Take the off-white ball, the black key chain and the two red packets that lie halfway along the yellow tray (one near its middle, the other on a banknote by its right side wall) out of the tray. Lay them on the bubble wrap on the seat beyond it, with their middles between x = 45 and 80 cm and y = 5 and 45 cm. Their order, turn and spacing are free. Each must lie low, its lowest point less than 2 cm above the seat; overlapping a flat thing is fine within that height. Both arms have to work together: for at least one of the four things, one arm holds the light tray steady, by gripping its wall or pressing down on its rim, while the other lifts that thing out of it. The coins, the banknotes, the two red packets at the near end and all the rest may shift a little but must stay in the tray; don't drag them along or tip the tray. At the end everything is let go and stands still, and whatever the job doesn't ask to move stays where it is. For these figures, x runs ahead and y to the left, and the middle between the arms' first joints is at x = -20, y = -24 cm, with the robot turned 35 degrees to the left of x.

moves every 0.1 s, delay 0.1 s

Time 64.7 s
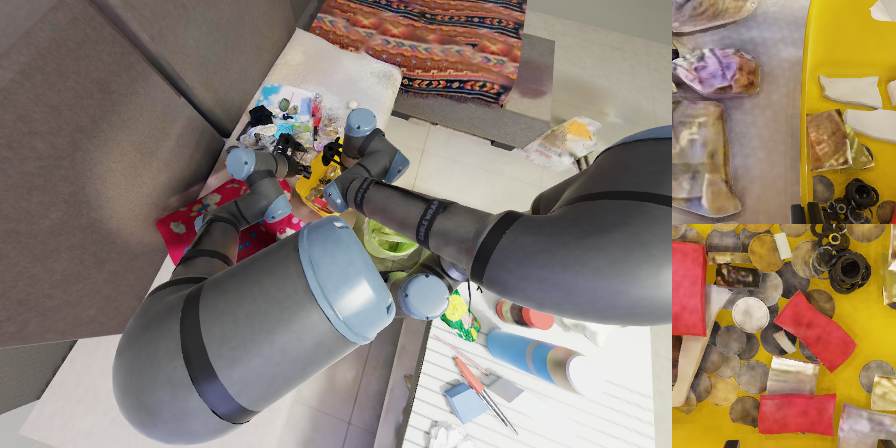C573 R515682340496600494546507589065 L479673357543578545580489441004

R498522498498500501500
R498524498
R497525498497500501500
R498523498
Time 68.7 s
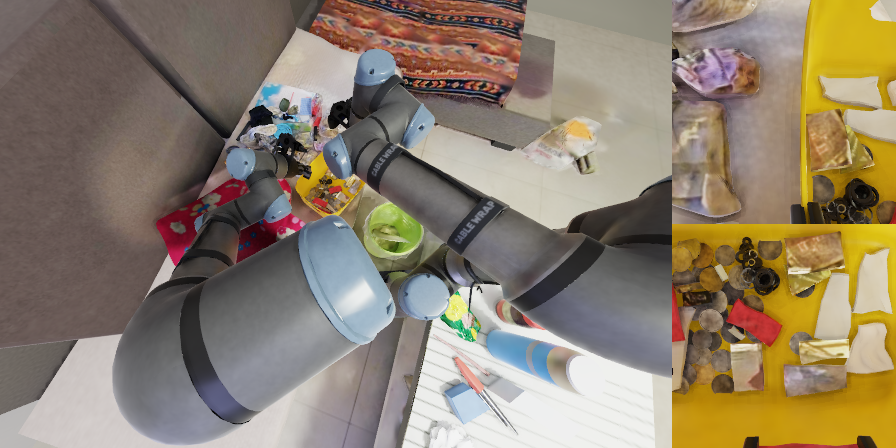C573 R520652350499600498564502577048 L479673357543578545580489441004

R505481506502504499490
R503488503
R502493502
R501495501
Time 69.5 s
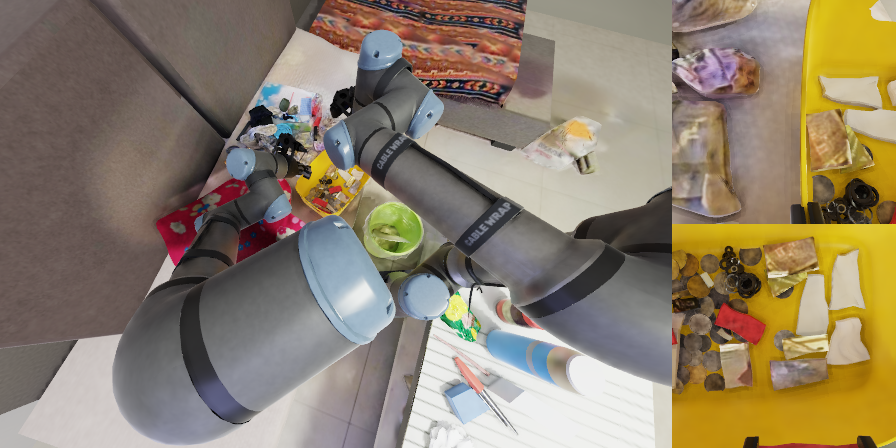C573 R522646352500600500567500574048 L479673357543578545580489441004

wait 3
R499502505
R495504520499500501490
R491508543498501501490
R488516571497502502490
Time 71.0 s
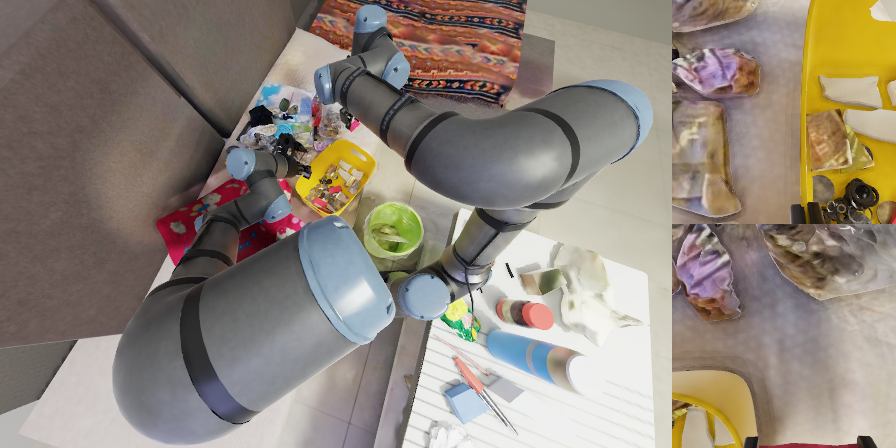C573 R521664400496600495571506570048 L479673357543578545580489441004

R525565574498502502490
R530571571498503502490
R529566560498502502490
R526557548499502502490
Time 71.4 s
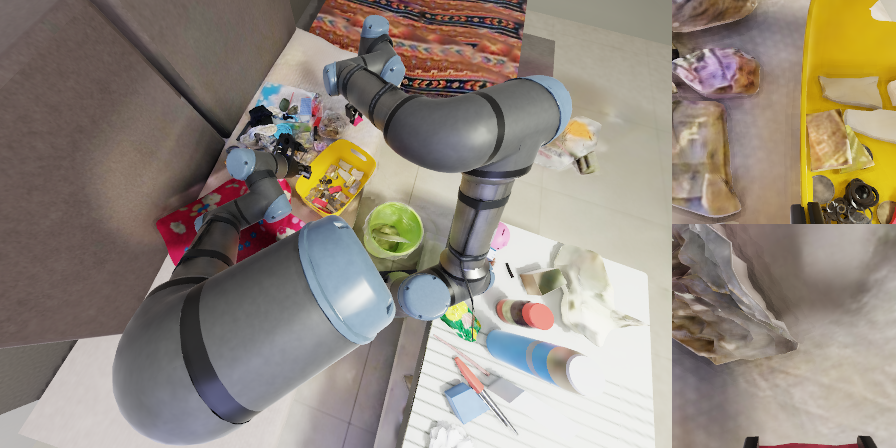C573 R527680420494600494572509569048 L479673357543578545580489441004

R519542533
R512527520
R506515510
R502508505
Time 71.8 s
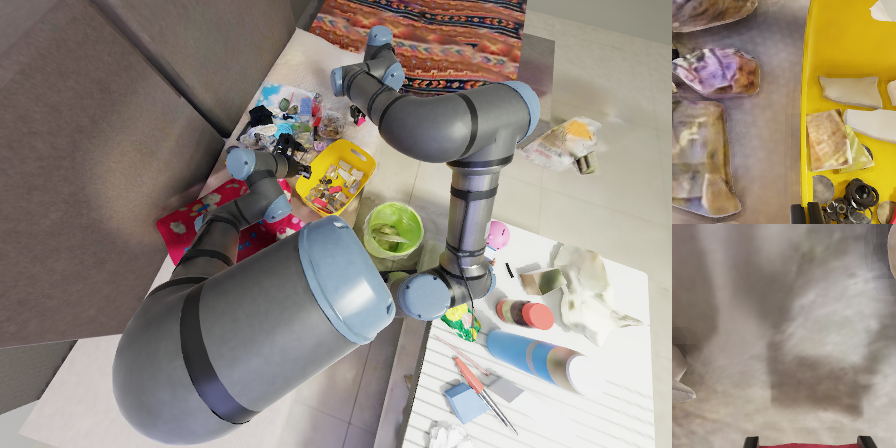C573 R532690429493600493573510568048 L479673357543578545580489441004

R501505502
R500504501
R500503500
hold
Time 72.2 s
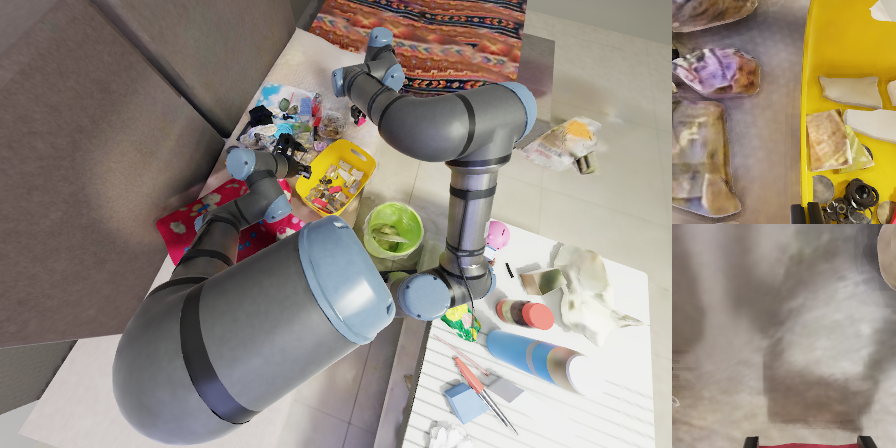C573 R533692430492599493573510568048 L479673357543578545580489441004

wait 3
R500503500
R500506500
R500508500
R500509499
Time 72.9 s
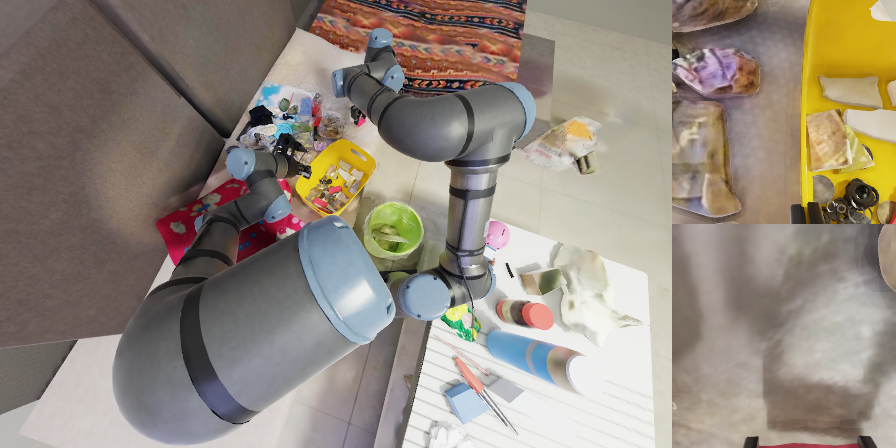C573 R533693430492599493573510568048 L479673357543578545580489441004

R500507499500500500514
R500504499500500500513
R500502499500500500513
R500501500500500500513
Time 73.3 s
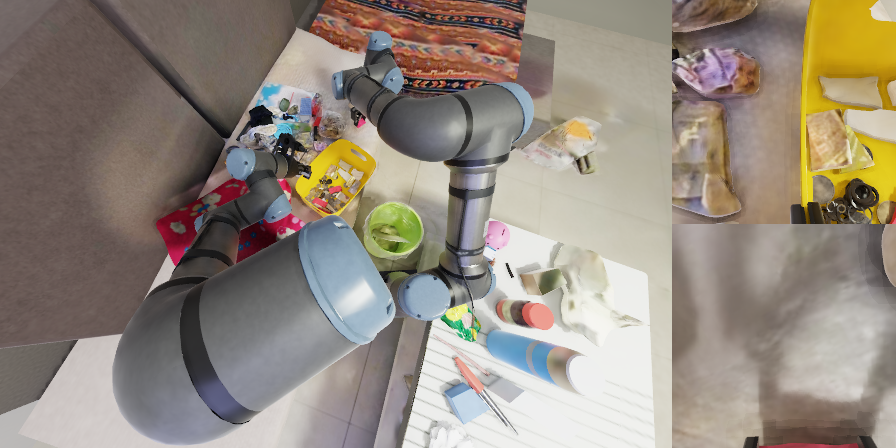C573 R533694430492599493573510568048 L479673357543578545580489441004

R500501500500500500513
hold
hold
hold
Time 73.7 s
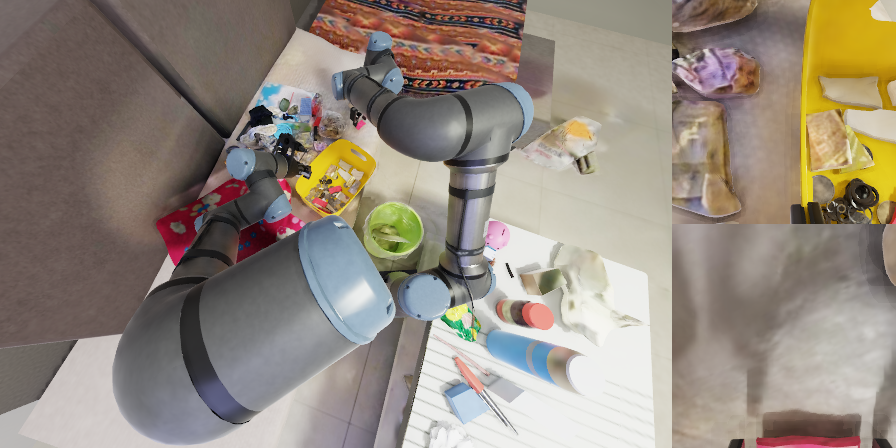C573 R533695430492599493573510568061 L479673357543578545580489441004

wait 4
R499490499
R499480499
R498462488
R497444478502500498500
R495434465503500497500
R495431454503500496500
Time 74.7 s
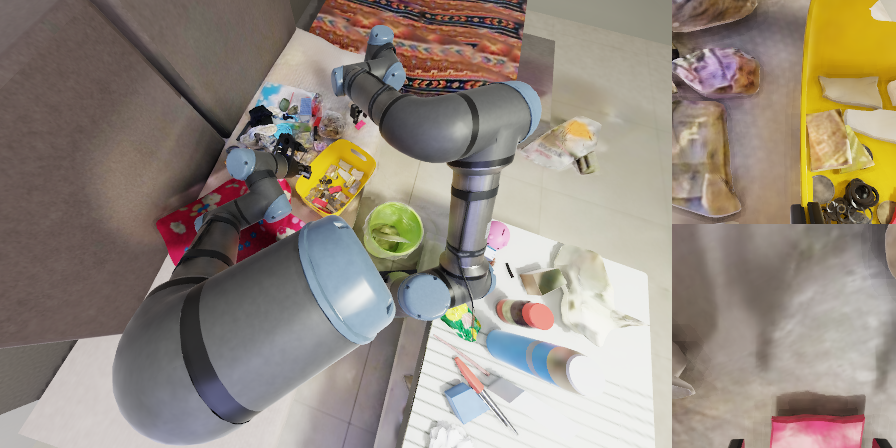C573 R532688428493600493573510568061 L479673357543578545580489441004

R494429447504500496500
R493429444504500496500
R495446456503500497500
R495446455503500497500
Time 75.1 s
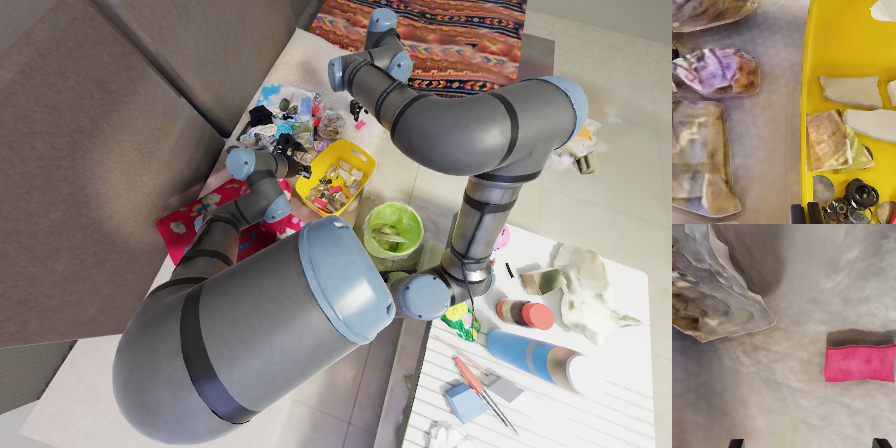C573 R531671416496600496573506568061 L479673357543578545580489441004

R495445454503500497500
R495449457503500497504
R496453460503500497500
R497466472502500498500
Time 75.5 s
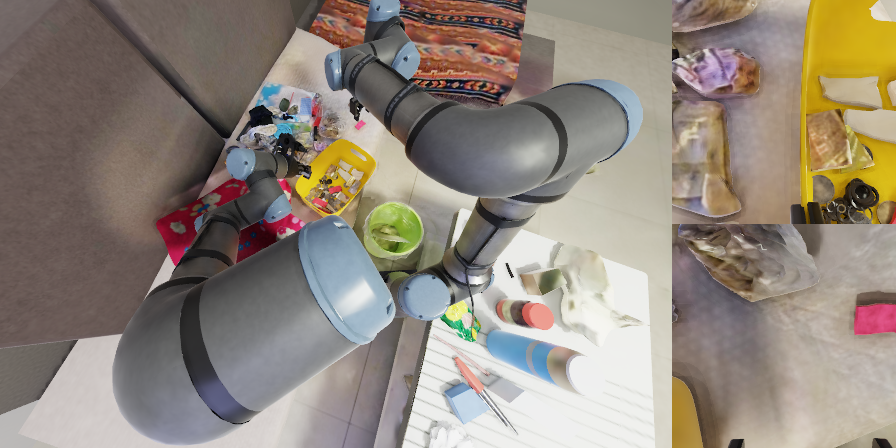C573 R530659405498600498573502568061 L479673357543578545580489441004

R499478482
R500487490
R500493495
R500495497
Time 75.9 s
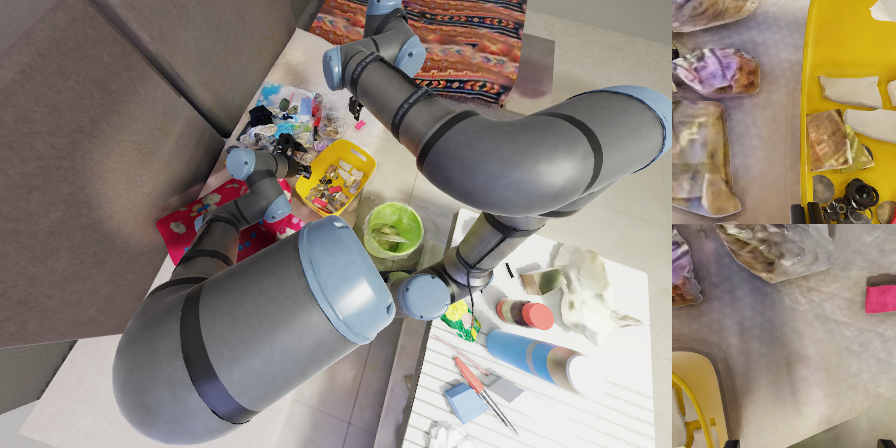C573 R529653400500600499573501568065 L479673357543578545580489441004

R500497498
R500498499
hold
hold
